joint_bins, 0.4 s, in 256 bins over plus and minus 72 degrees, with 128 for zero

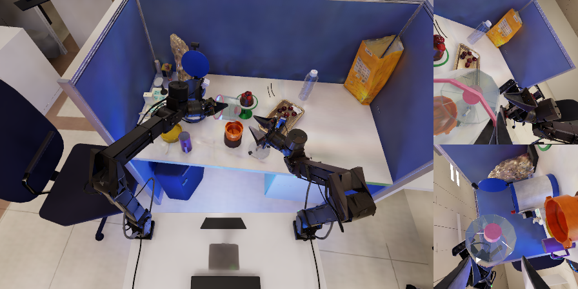R joints 13 80 28 54 -30 103, 358 -119 213, 71 70 -1, -17 16 -97, 54. L joints -24 92 77 -3 41 -36, 376 -5 291, 32 -92 -24, -51 -38 77, 2. Camera -172 12 916, 52 1 -85, 1 -100 -1

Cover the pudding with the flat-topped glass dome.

131 133 127 140 133 143 161 128 128 128 128 128 128 0
